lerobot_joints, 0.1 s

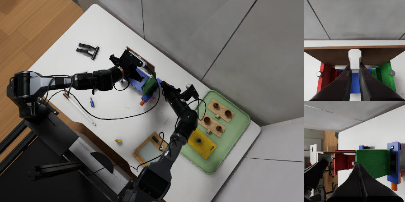R joints 5 109 -84 64 54 -20, 451 -100 251, 34 78 -53, 3 -57 -82, 0. L joints -43 111 -95 41 52 -63, 441 51 267, 71 2 -71, 3 -100 0, 12. Camera 204 -239 1191, 16 14 -98, 64 -77 0
{"right_j1.pos": 4.8, "right_j2.pos": 109.3, "right_j3.pos": -83.6, "right_j4.pos": 64.3, "right_j5.pos": 53.5, "right_j6.pos": -20.4, "right_grip.pos": 0, "left_j1.pos": -43.1, "left_j2.pos": 110.9, "left_j3.pos": -95.1, "left_j4.pos": 40.8, "left_j5.pos": 51.6, "left_j6.pos": -62.8, "left_grip.pos": 12}

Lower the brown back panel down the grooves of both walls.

{"right_j1.pos": 4.8, "right_j2.pos": 109.3, "right_j3.pos": -83.6, "right_j4.pos": 64.3, "right_j5.pos": 53.5, "right_j6.pos": -20.4, "right_grip.pos": 0, "left_j1.pos": -43.2, "left_j2.pos": 111.0, "left_j3.pos": -94.0, "left_j4.pos": 41.3, "left_j5.pos": 50.7, "left_j6.pos": -64.2, "left_grip.pos": 0}
